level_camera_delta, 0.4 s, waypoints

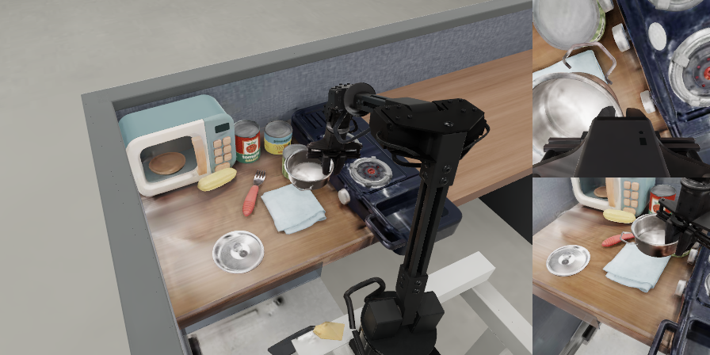R 122 527 558, -3 100 0, 100 3 3, 8. Camera 621, 0 71 71, 100 0 0

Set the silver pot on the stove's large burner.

R614499521502520503492
